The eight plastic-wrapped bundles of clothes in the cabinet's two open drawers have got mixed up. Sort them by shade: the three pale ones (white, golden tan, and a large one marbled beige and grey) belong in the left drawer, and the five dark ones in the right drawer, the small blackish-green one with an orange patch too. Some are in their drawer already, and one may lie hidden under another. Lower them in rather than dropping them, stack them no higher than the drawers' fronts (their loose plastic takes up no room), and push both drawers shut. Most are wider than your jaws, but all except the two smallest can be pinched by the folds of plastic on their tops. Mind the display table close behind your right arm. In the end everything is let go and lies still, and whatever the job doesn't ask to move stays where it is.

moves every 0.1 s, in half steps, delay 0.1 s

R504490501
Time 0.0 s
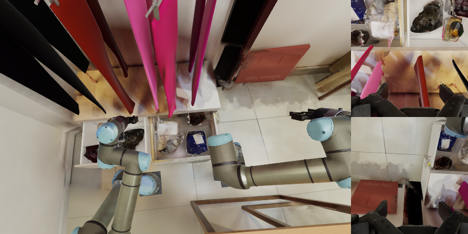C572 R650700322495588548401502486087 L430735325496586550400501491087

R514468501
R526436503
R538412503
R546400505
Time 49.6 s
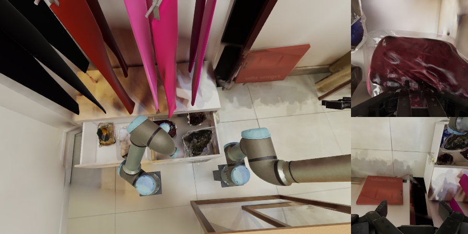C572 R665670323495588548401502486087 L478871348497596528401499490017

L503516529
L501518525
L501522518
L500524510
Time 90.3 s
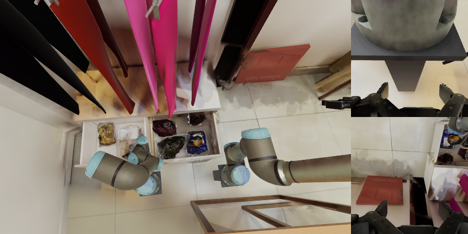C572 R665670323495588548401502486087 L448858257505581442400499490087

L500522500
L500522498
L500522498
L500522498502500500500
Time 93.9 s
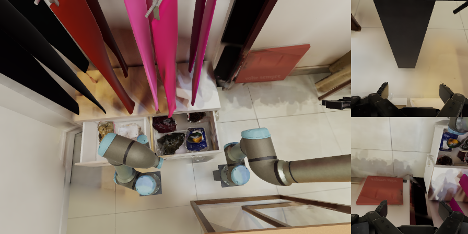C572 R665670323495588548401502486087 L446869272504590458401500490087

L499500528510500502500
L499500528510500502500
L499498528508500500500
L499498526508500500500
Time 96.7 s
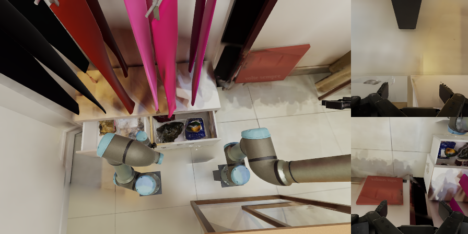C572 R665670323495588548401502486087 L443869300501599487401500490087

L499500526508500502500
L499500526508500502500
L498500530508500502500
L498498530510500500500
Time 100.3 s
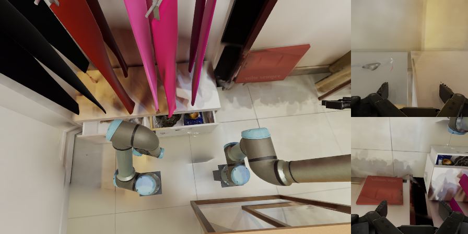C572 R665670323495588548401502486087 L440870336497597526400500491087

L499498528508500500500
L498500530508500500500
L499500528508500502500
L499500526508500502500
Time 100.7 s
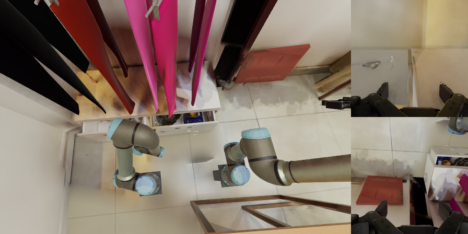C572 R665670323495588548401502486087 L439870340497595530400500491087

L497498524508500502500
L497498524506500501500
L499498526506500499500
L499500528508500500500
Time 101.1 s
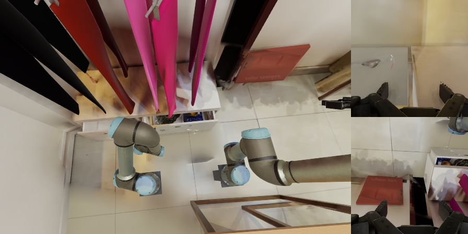C572 R665670323495588548401502486087 L439870344497594533400500491087

L499500528508500500500
L497500528508500502500
L497498528506500501500
L497498526508500502500
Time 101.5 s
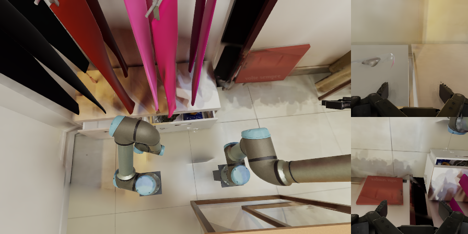C572 R665670323495588548401502486087 L439870348497593537400500491087

L497500524506500501500
L497500524508500502500
L497500526506500499500
L497500528508500500500
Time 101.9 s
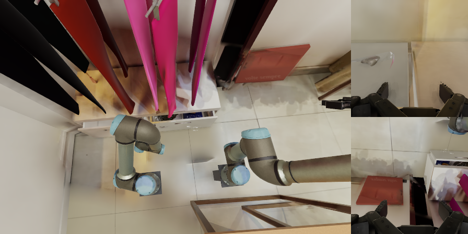C572 R665670323495588548401502486087 L438870352496591541400499491087

L497500528508500500500
L497500526508500502500
L497500524506500501500
L497500524506500501500
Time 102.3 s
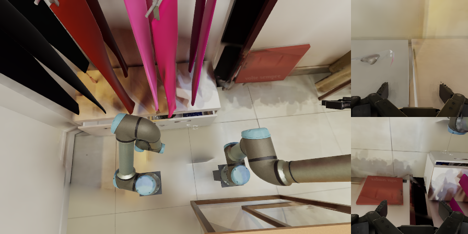C572 R665670323495588548401502486087 L438870356496590544400500491087

L497498524506500501500
L498498522
L498498520504500499500
L499500518506500499500
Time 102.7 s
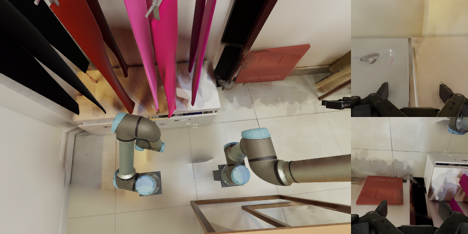C572 R665670323495588548401502486087 L438870359496588547400499492087

L499500516
L499500514
L499498514504500501500
L498498512
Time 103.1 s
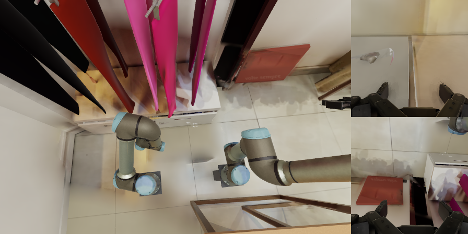C572 R665670323495588548401502486087 L437870362496587549400500492087

L498500512
L498500512
L498500510
L498500508502500500500
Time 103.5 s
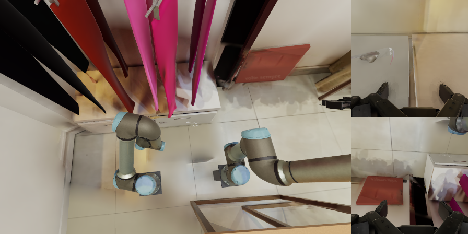C572 R665670323495588548401502486087 L437870363496587550400500492087

L498500508
L498500510
L498498510504500501500
L498498510
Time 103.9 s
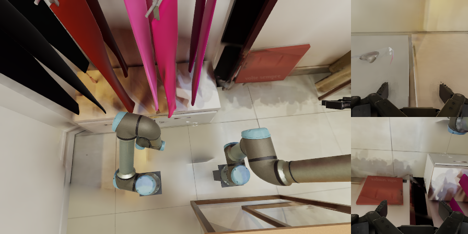C572 R665670323495588548401502486087 L437870364496586550400500492087

L498498508
L500500508
L500500508
L500500510502500498500
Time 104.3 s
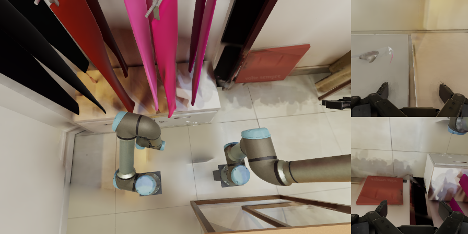C572 R665670323495588548401502486087 L437870365495586551400500492087

L498500508
L499500506
L499498504
hold
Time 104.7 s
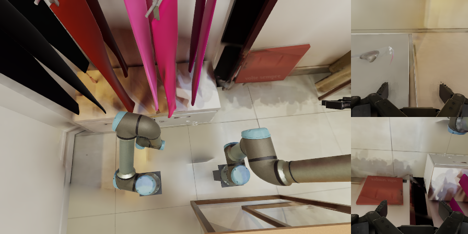C572 R665670323495588548401502486087 L437870366496585552400500492087

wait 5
L499500506
L498500508
L498498508
L499498506
L499498506
L498498508
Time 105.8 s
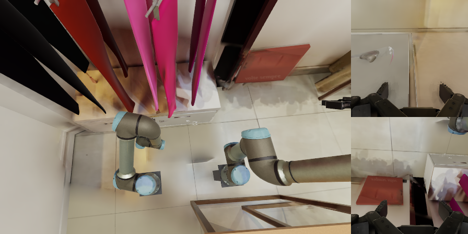C572 R665670323495588548401502486087 L437870367496585552400500492087

L500498510
L498498508
L498498508
L498498508
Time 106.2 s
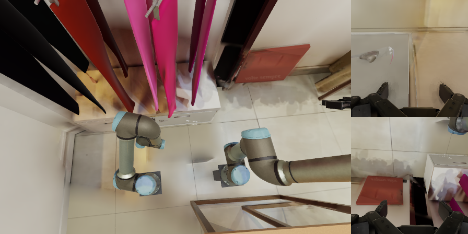C572 R665670323495588548401502486087 L437871367496585552400500492087

L498498510
L498498508
L499498506
L500498508
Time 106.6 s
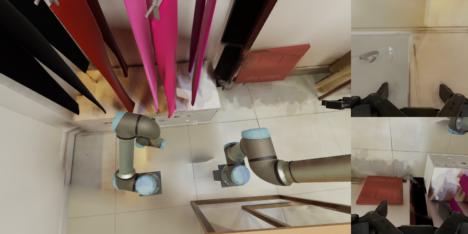C572 R665670323495588548401502486087 L437871368496585552400500492087

L500498510
L500496510
L500500500500500500500
L500500500
hold
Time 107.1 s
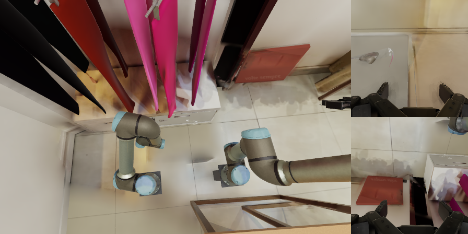C572 R665670323495588548401502486087 L437871368496586551400500492087

hold
L500492488
L503484476
L505464452
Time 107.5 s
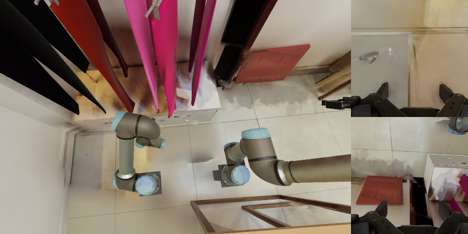C572 R665670323495588548401502486087 L437870367496586551400500492087

L507450440
L508436426
L508434426
L505458452
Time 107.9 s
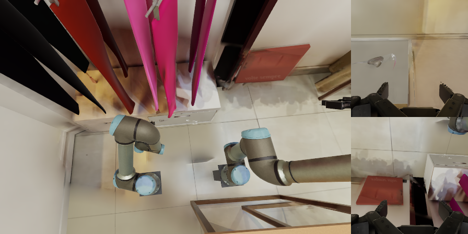C572 R665670323495588548401502486087 L438861356496586551400500492087

L502484480
L500502500
hold
hold
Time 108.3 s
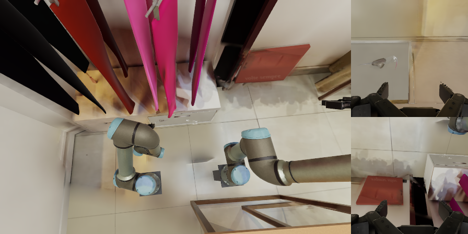C572 R665670323495588548401502486087 L438857352496586552400500492087

hold
hold
hold
hold
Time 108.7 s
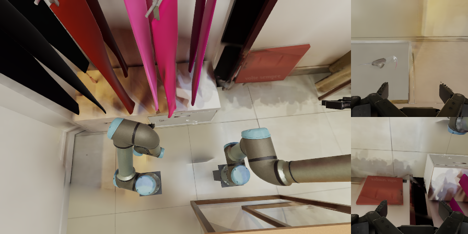C572 R665670323495588548401502486087 L438857352496586552400500492087

hold
hold
hold
hold
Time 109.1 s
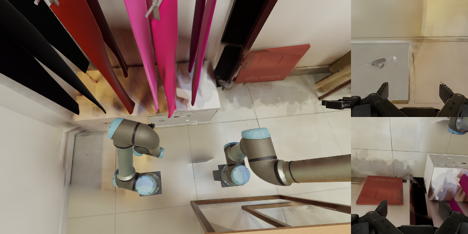C572 R665670323495588548401502486087 L438857352496586551400500492087

hold
hold
hold
hold
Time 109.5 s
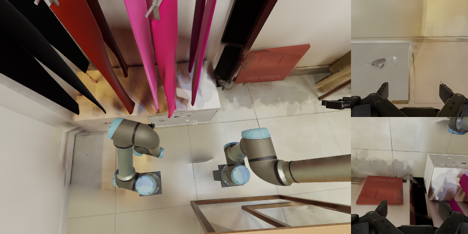C572 R665670323495588548401502486087 L438857352496586551400500492087

done
